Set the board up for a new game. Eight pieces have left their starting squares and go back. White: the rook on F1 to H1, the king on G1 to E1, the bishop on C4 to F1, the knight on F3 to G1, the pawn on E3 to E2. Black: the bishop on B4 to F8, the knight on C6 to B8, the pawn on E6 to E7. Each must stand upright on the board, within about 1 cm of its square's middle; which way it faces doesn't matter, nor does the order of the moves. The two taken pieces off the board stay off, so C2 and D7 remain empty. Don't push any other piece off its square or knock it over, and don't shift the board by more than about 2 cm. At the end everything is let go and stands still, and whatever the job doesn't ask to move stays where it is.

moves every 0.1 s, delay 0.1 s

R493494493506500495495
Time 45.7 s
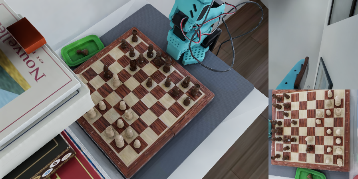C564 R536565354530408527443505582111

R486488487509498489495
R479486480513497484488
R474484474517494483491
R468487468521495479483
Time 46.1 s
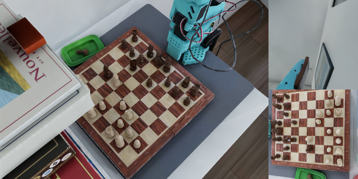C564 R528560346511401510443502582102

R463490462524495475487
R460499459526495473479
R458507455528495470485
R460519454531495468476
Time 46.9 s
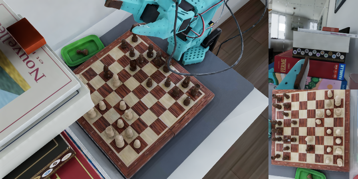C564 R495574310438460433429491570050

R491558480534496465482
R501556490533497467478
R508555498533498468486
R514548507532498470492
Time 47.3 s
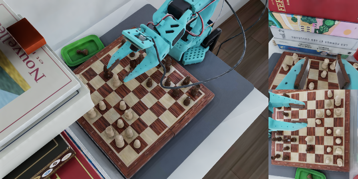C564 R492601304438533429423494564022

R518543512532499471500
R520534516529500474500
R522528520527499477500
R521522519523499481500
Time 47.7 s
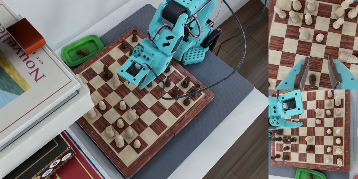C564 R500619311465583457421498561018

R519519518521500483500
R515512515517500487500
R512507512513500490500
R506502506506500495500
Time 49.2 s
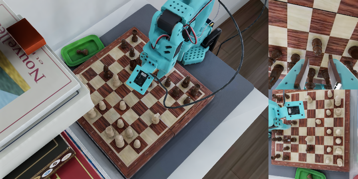C564 R509627320490599488420499560018

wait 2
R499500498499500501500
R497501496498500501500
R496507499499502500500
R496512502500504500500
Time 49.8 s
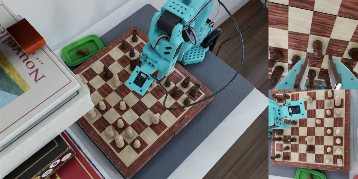C564 R508627318488598486420499560018

R498514504501503499500
R500512503
R500506503501501499482
R499502502501501499482
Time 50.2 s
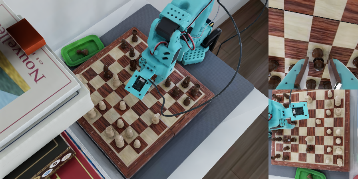C564 R508631319489598486421499561010

R499501502501501500491
R500501502501501500491
R500501502501501500491
R499501502
R499501502
R500501502
R499501502
R499501502
R500501502
R500501502
R499501502
R499501502
hold
R505495508
R510490514500500500491
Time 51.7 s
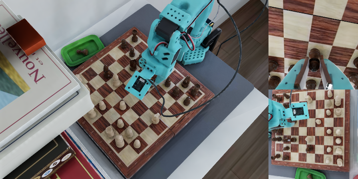C564 R508631319489598487421499561010

R513495514500498500491
R514503513501497500491
R508507508500499500491
R501508501
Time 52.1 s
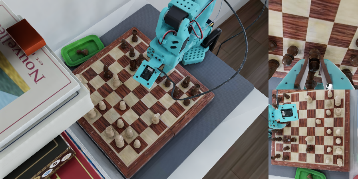C564 R513630325489599487420499560010

R500505500
R500502501
hold
hold
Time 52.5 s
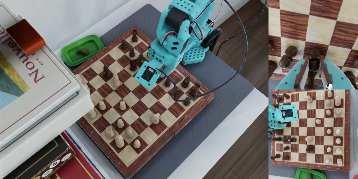C564 R512631324489598486420499560010

hold
hold
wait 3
R501500499500499500514
R501500499500499500506
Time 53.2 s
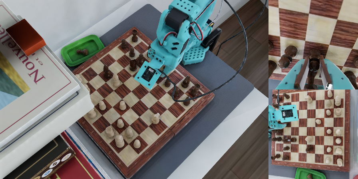C564 R513631325489599487420499560010

R501492499
R501483500501499500500
R492479504500508500500
R483479508499517500500
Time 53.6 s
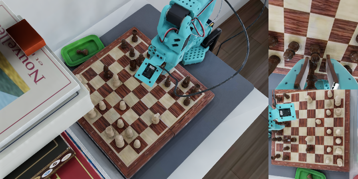C564 R512627325489599487421499561016

R473488513499525500500
R466496515498528501500
R472499513499522500500
R479499510499515500500
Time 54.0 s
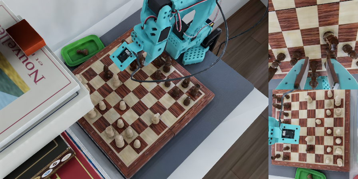C564 R502623330486599490444500583016

R489501505499507500500
R497503501
R499502500
hold
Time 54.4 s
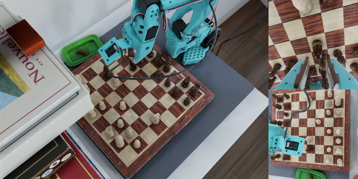C564 R498624331485598491452501588016

hold
hold
R499504501500501501500
R498509502
R500513502
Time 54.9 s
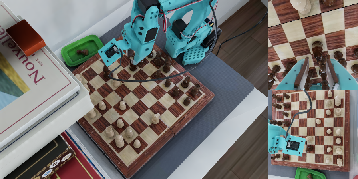C564 R498626331484598491452501588016

R501514502500501499500
R501510502
R501505501
R500502500500501499485
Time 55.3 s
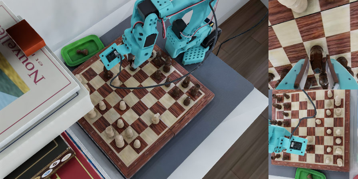C564 R498630331484598491453501588016

R500501500500500499485
R500500500500500500491
R500500501500500500491
R500500500500500500491
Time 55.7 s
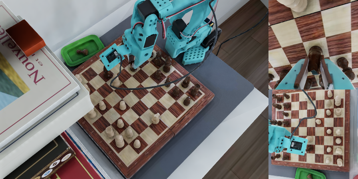C564 R498630331484598491453501588010

hold
R500490502500501500491
R500479503499502501491
R502471509499506502491
R504468516499509502491
R507481521498514503491
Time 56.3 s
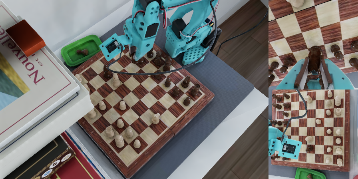C564 R499622334485599492458501591010

R509496525497517505491
R510510525499519500491
R509518524500520495491
R507520518500515496491
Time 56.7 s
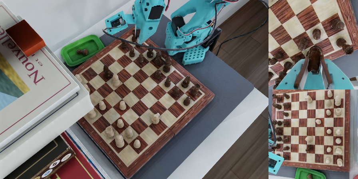C564 R502622344482598495481502598010

R505521512500511500491
R503516506500506500491
R501511502
R500505501
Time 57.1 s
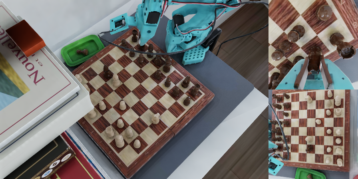C564 R504630348483599497494502600010

R500501501
hold
hold
R500500498500498500514
R500500496500496500506
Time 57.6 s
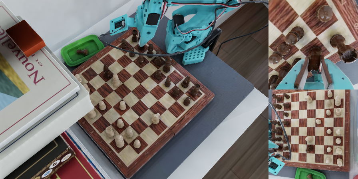C564 R504630348483598497495502600012

R501491497500497499500
R501481499
R492471492500492505500
R485466484500487509500
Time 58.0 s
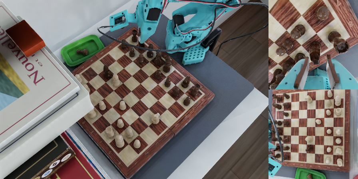C564 R503623347480598496491502600016

R476474474500483503500
R469485466502480495500
R465494462502482496500
R464498462501485500500
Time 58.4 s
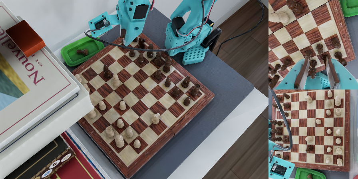C564 R490616335482598493467501594016

R474505471502490497500
R484510479503493494500
R493514489503496494500
R500518496502498495500
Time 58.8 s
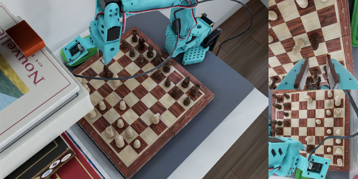C564 R482620327488599494458501591016

R501511498
R502504498
R501500498
R501500498
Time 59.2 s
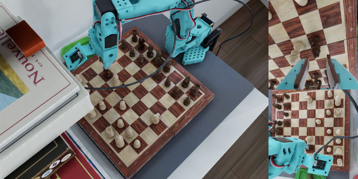C564 R482622327490599495458501591016

R501500498
R501500498
R501500498
R501500498
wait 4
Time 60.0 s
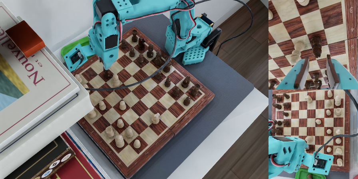C564 R482622326490599495457501590016

hold
R500504500500501501500
R499507501
R500510501
R500511501
R500508501
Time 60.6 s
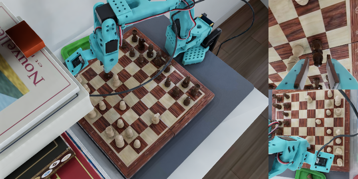C564 R482626326491599495457501590016

R500504501
R499501500499500502484
R499500500499500501484
R499499501500501501489
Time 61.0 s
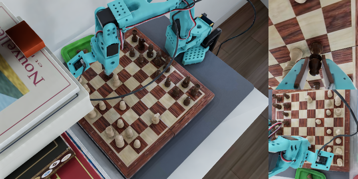C564 R482628326491599495457501590012

R500499501500501501489
R499499501500500501489
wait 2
R503493502500502500490
R507488504500503499490
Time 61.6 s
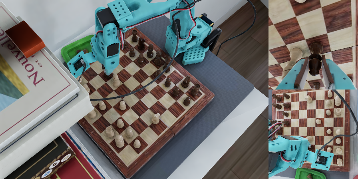C564 R483628326491599495457501590012

R515487502501499498490
R520487500501496498490
R526488497501492499490
R529489495501490500490
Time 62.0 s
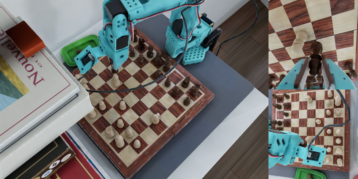C564 R489623327493600496453501589012

R531490492500484502490
R532493491499479503490
R533495491498476504490
R533496491497474505490
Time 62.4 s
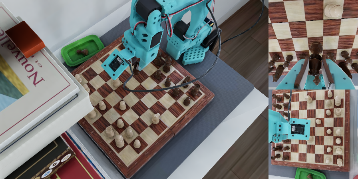C564 R502619323491599492433500575012

R532498492495474506490
R531500493494474505490
R529501495495476504490
R526502496495478503490
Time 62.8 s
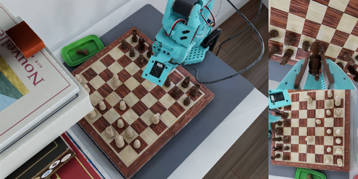C564 R515619319488597481411498545012

R521504499498483501490
R517506502500487500490
R511509506504493499490
R506511508507497498490
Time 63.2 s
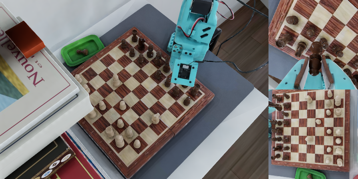C564 R523621319492597477402497521012

R500514508508503498490
R496516508507506498490
R495515507506507498490
R496513506506508498490
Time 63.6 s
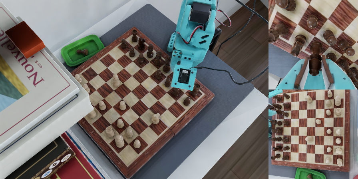C564 R524627322494599487403498523012

R497508503504505499490
R498503502501503499490
R499501501
R499501501
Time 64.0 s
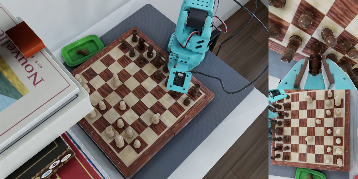C564 R523628323495599490403498526012

R499502501
R499501501
R499501502
R499501501
R499501501
R499501501
R499502501
R499501501
R499501502
R501501500500499500514
R503501499501497500506
R502496498500499500500
R500490497
R497488495498505500500
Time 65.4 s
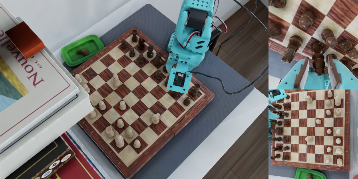C564 R523627322495599489403498526018

R494490495498508500500
R491492493497510500500
R489493492496511501500
R486495491495511501500
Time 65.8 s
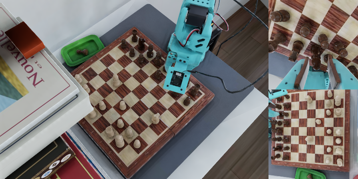C564 R521624319494599487406499535018

R484496490494512502500
R481497491495512502500
R479498491494512502500
R478500491494510503500
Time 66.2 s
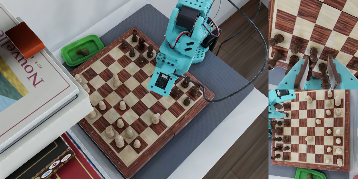C564 R515623315489598481412500547018

R477500490494508503500
R477501491495508503500
R476502491495507504500
R477502491495507504500
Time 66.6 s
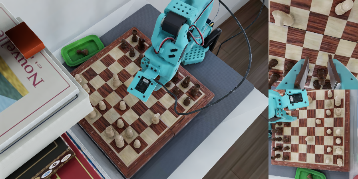C564 R506623311482595475418500557018

R477502492495506504500
R478503493496505504500
R479503494496505504500
R481502495497504503500
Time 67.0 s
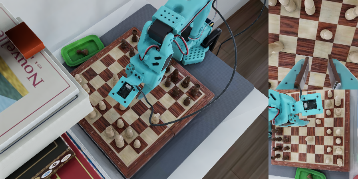C564 R497625306475592469423500564018

R483502496498503503500
R486501496497502503500
R489501497498502503500
R493500500
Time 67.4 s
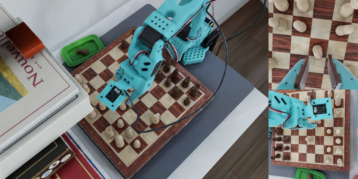C564 R492626304471590467424500565018

R496500501
R497499501
R497499501
R497499501
R497499501
R497499502
R497499502
R497499501
R497499501
R497499501
R498499501
R497499501
R499507502501500500500
R501515503501500499500
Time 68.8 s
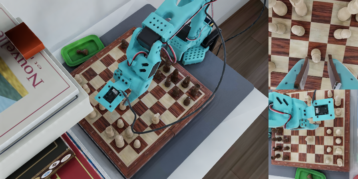C564 R491626304470589466424499566018

R501517504
R500513503
R499506502501500500483
R499502502501500500483
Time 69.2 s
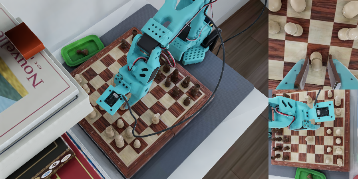C564 R492631304470589466424499565014

R499500501500501500491
R499500501500501500491
R499500501500501500491
hold
hold
hold
R499501502
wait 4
R491494496
R484489491500503500491
R482493489
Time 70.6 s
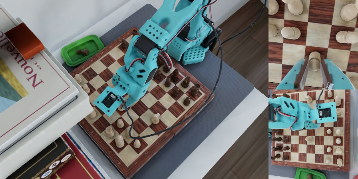C564 R489630303470589467425499566010

R483501489500502500491
R490507493
R498508498
R500504499
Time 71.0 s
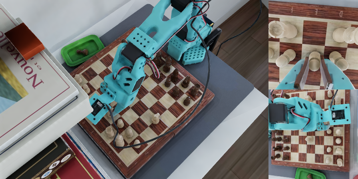C564 R484631300469590468427499568010

hold
hold
hold
R503500497500498500514
R506500494500496500505
